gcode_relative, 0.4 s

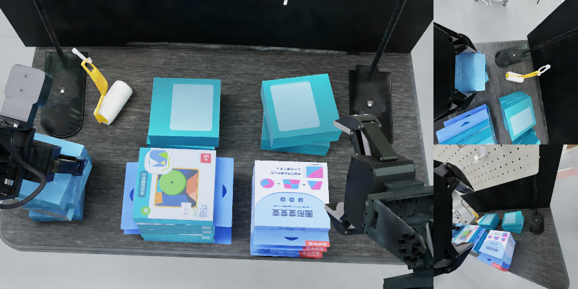R 438 -113 277, 66 36 -66, -71 2 -71, 106. L 511 298 105, 41 -11 -91, -27 -96 0, 85. Camera 163 29 907, 42 1 -91, 2 -100 0

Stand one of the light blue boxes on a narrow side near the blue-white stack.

T1 G91 G1 X0.0 Y0.0 Z0.0 A0.0 B0.0 C0.0 S106.6
T2 G91 G1 X-0.2 Y0.2 Z16.6 A0.0 B0.0 C0.0 S71.4
